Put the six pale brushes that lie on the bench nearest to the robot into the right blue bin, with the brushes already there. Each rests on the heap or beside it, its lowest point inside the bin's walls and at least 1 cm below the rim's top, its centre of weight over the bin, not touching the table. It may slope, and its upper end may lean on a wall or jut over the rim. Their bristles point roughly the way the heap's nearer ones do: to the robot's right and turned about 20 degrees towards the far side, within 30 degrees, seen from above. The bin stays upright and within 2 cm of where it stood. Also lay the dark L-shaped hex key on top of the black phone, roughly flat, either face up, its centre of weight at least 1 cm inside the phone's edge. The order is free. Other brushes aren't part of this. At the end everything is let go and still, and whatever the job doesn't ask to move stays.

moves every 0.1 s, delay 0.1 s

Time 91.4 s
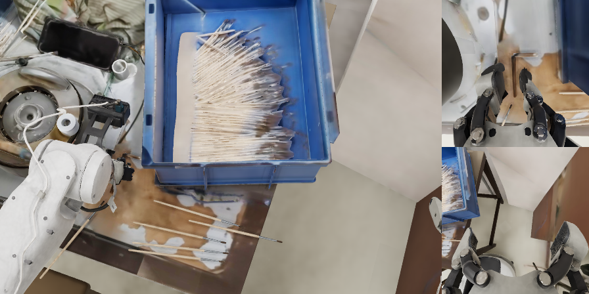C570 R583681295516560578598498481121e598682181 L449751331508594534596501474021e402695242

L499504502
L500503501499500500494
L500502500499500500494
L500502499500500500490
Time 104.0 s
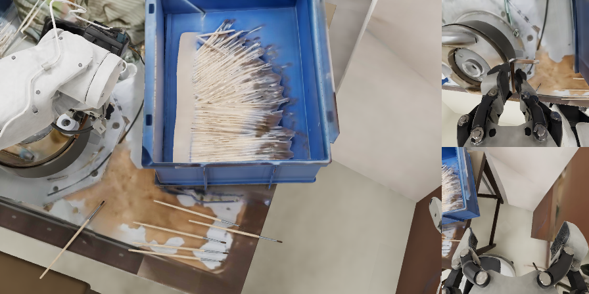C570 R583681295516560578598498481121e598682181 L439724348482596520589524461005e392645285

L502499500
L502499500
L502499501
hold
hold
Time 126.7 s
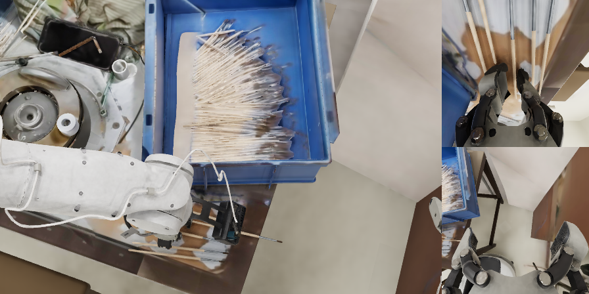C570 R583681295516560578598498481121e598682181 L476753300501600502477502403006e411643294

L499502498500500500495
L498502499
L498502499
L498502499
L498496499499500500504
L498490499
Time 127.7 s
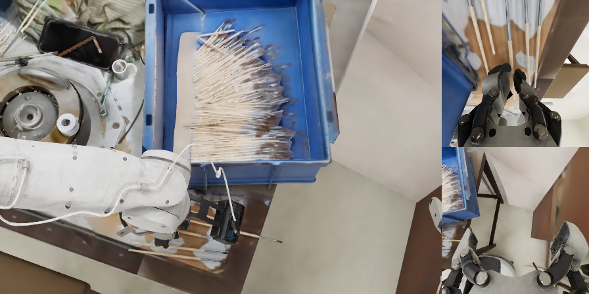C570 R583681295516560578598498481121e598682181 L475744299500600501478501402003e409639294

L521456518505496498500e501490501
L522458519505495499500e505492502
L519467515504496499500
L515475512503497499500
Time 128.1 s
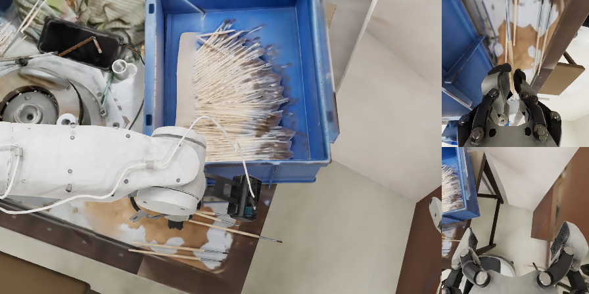C570 R583681295516560578598498481121e598682181 L483727306501600508485508401003e410635294

L507487507
L503494504
hold
hold
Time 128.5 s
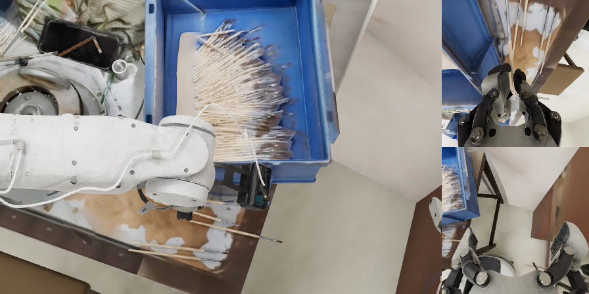C570 R583681295516560578598498481121e598682181 L485725307501600509486509401003e412633295

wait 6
L505490505501499500500
L510481510502498500500
L517471521504496499500
L520466527505494499500
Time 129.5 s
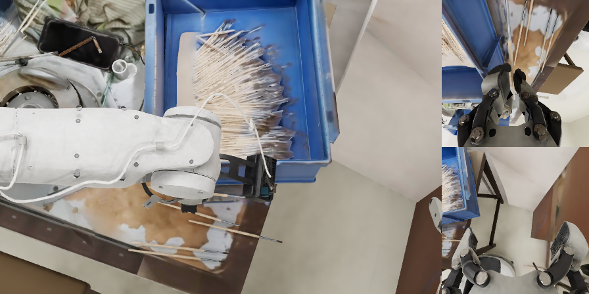C570 R583681295516560578598498481121e598682181 L488718311500599511489511401003e414631295

L519479533506494499500e520484503
L516495535506494499500e522489503
L509503531504495501500
L507510528503496500500
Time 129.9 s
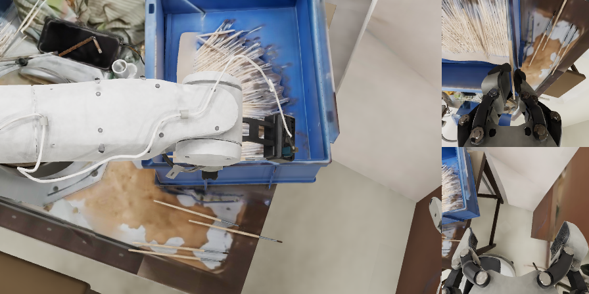C570 R583681295516560578598498481121e598682181 L495713326500598519498519402003e422628297

L507518528503497500500
L504522525502497501500
L505523525502497500500
L505525526502497500500
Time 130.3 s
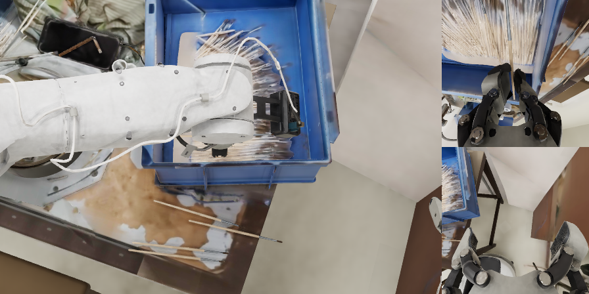C570 R583681295516560578598498481121e598682181 L497720336500598522502522403003e428631297

L504525524502497501500
L503524519502497500500
L502522514
L500520510501498501500
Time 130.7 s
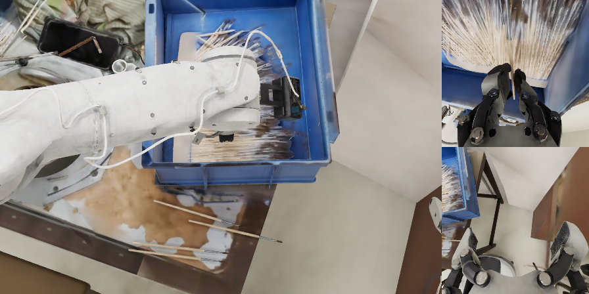C570 R583681295516560578598498481121e598682181 L499728344500597525506525403003e434636297

L501516508
L501511505
L500510502
L500510501
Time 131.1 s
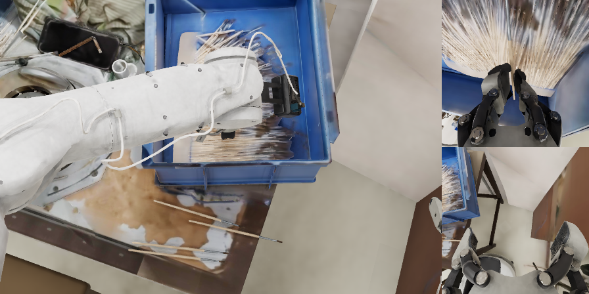C570 R583681295516560578598498481121e598682181 L499733347498597526508526404003e438639296

L500510500
L500508500
L500508499
L500508499
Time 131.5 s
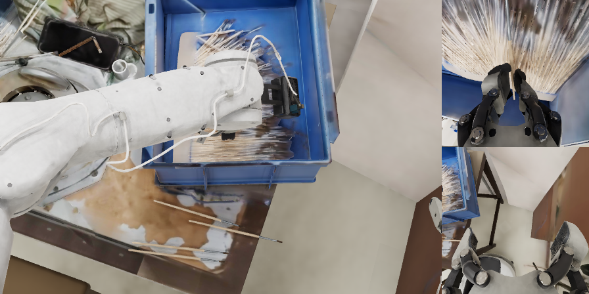C570 R583681295516560578598498481121e598682181 L499736348498597526508526404003e439641296

L500508500
L500506500
L500504499
L500503499
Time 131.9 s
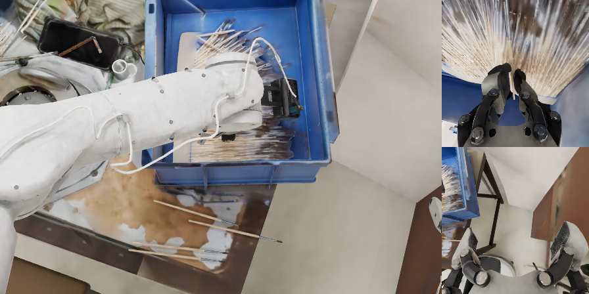C570 R583681295516560578598498481121e598682181 L500737348498597526508526404003e440642295

L500502499
L500502499
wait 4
L500499500500500500518
L500499500500500500518
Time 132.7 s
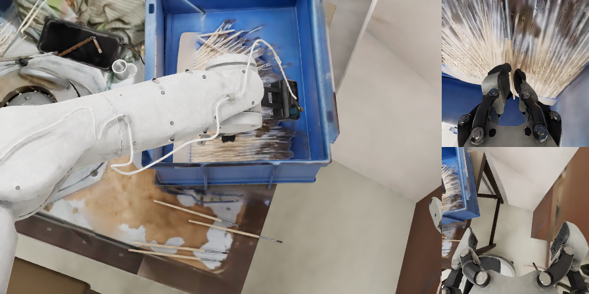C570 R583681295516560578598498481121e598682181 L500738347498597525507526404007e439641296

L499487498500500500513
L498475496
L496463487499501499500
L493459476497502499500
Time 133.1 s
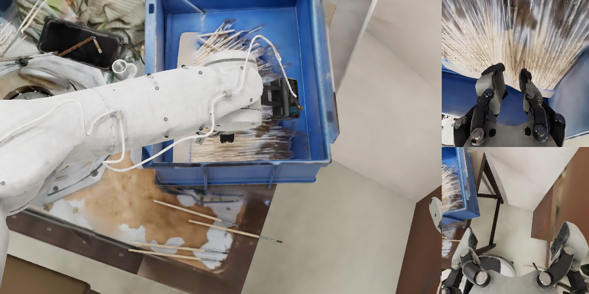C570 R583681295516560578598498481121e598682181 L498730344498597524506524403020e435637296

L490459469497503499500
L489460466497504499500
L487464461496504500500
L487467460496504500500
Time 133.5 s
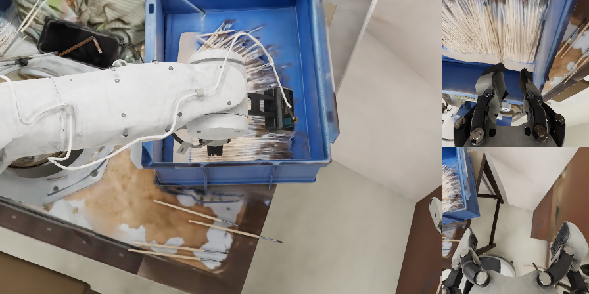C570 R583681295516560578598498481121e598682181 L493715330499598519502519402020e423629297

L488482462496504499512
L489494465497503499512
L489501468497502500508
L489510472497503500500
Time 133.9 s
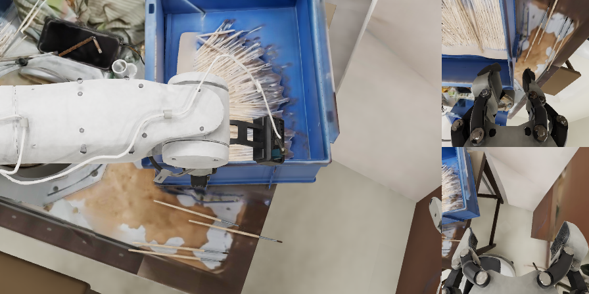C570 R583681295516560578598498481121e598682181 L488711315500599514497514401031e415626295

L489520474497503500500
L489525474496502501500e495502499
L489527476497502501500e497503499
L490527479498502500500
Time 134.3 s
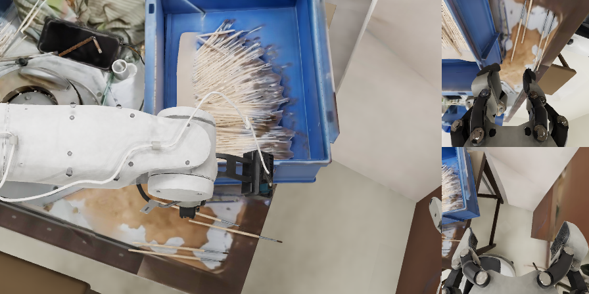C570 R583681295516560578598498481121e598682181 L485720306501600510494510401032e412628295

L490528478497502500500
L489529478497502501500
L490530478497502501500
L490529479496502500500
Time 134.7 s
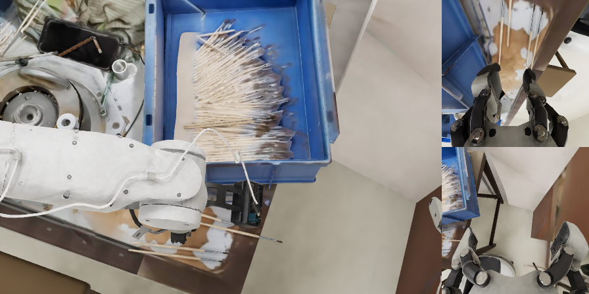C570 R583681295516560578598498481121e598682181 L481732298501600506490507401032e411632295

L492528482496502500500
L493524486
L494520489498501501500
L496516491
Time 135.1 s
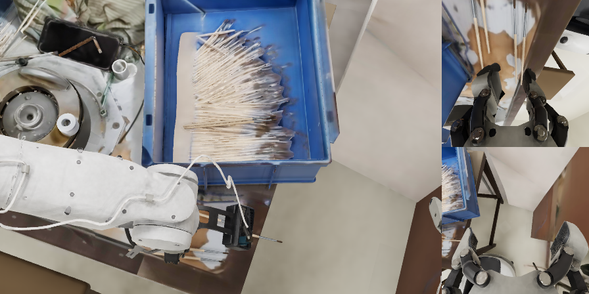C570 R583681295516560578598498481121e598682181 L478742291501600502488502401032e411637294

L497513494e498512498
L498511496e497511498
L499509497
L500507499
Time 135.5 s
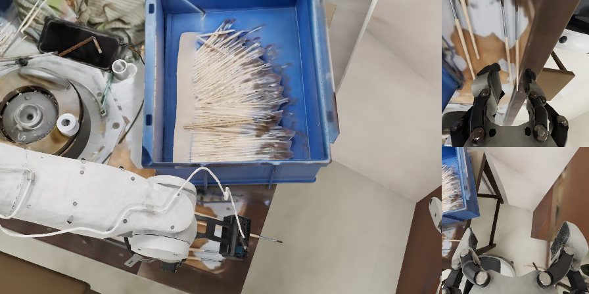C570 R583681295516560578598498481121e598682181 L477746290500600502487502401032e411640294

L500506500
L499506500
L499506499
L499506499
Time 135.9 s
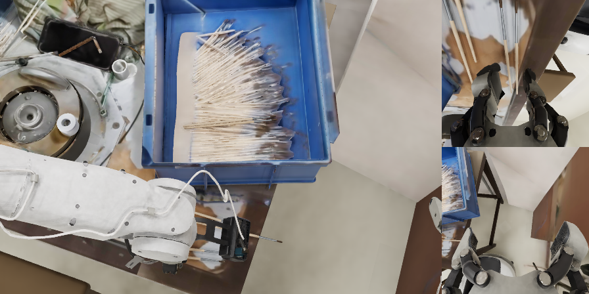C570 R583681295516560578598498481121e598682181 L477748289501600502487502401032e411642294

L500505500
L500502500
hold
hold
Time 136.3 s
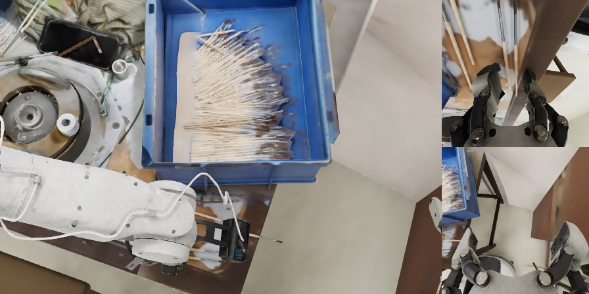C570 R583681295516560578598498481121e598682181 L477749289501600502488502401032e412643294

hold
L500505501
L500510502
L500509501
L500506500
L500503500499501500494
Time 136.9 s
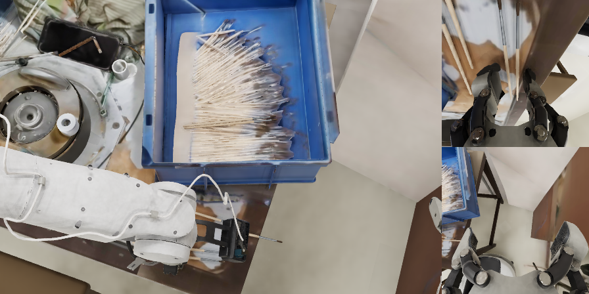C570 R583681295516560578598498481121e598682181 L478752290501600502488502401032e412644294

L500502500499501500494
L500502499500500500488
L499502498499500500488
L499502498499500500488
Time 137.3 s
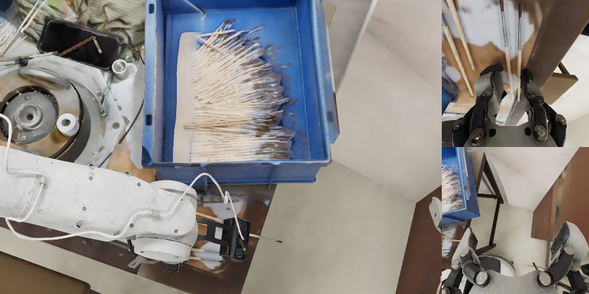C570 R583681295516560578598498481121e598682181 L478753290501600502487502401019e413644294

L499502498500500500490
L498502498500500500491
L498502499500500500493
L498502501500500500495
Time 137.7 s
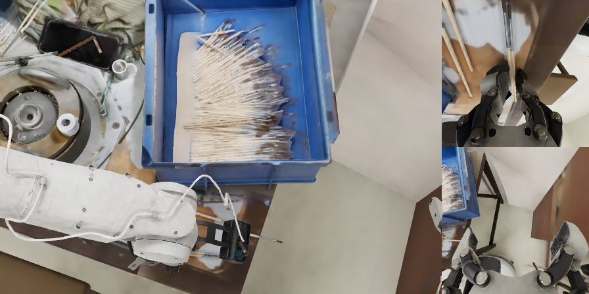C570 R583681295516560578598498481121e598682181 L478753289501600502487502401007e413644294

L499502501500500501495
L498495501500500501495
L498489501500499500504
L500479502
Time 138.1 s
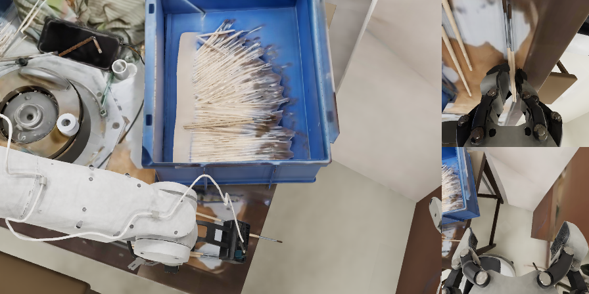C570 R583681295516560578598498481121e598682181 L477751289500600501487501401007e412643294

L502472503
L510464514502499499500
L515459523503498499500
L520458531505498499500e502488502
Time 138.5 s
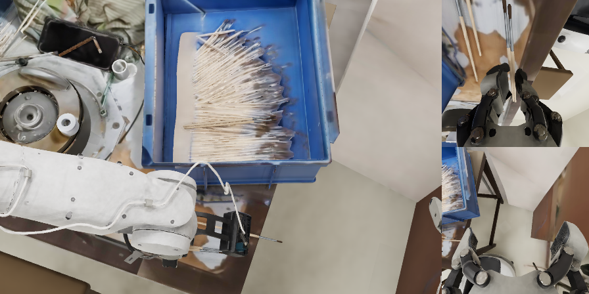C570 R583681295516560578598498481121e598682181 L479739293500600502489502401007e411638294

L520460533505497499500e506490502
L518468525503497499500
L514475521503498499500
L508487512
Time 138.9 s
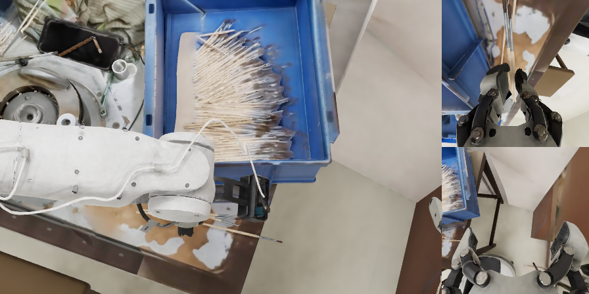C570 R583681295516560578598498481121e598682181 L485726303500600507493507401007e412634295

L504494505
L501498501
L501498501
L501498501
L501498501
L501498501
hold
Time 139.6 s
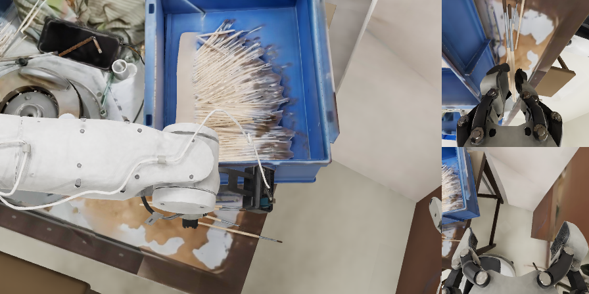C570 R583681295516560578598498481121e598682181 L486725304501600508493508401007e413633295

hold
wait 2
L505492509501499500500
L509485517502499500500
L516476529504497500500
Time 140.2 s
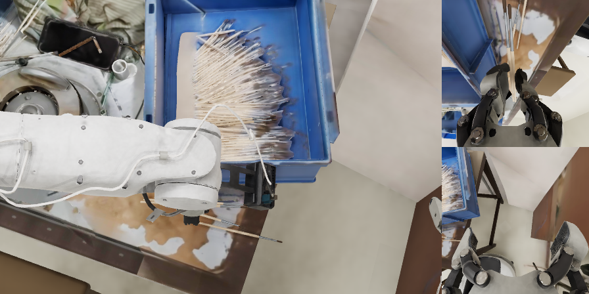C570 R583681295516560578598498481121e598682181 L488722307501600509493509401007e415631296

L518471536505496500500
L519476537507496499500
L516484535507495499500e520486502
L513490529505495500500e519487501
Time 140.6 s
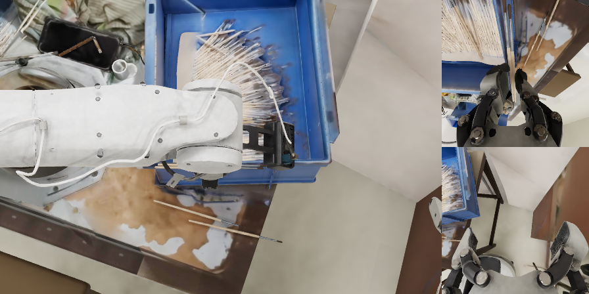C570 R583681295516560578598498481121e598682181 L495713321500599516499516401007e421628297

L510503530505496500500
L508517529504497500500
L505523526502498501500
L505525525501498501500
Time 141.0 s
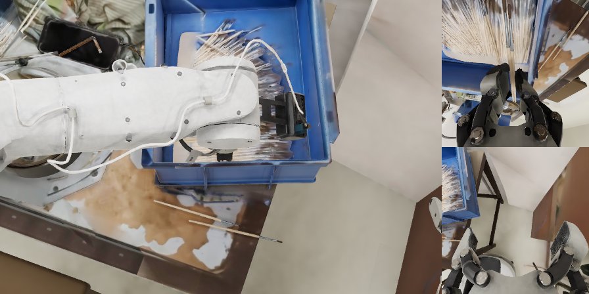C570 R583681295516560578598498481121e598682181 L499716333500598522503522402007e428628297

L506526525502498500500
L504527523502498500500
L503526518501498501500
L501524513501498501500
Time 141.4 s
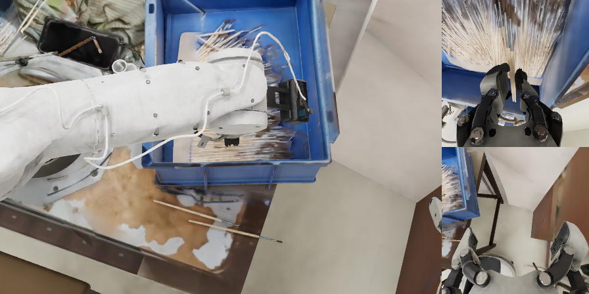C570 R583681295516560578598498481121e598682181 L501726342499597524506524403007e435634297

L501521509
L500517508501499500500
L500512506
L500511503
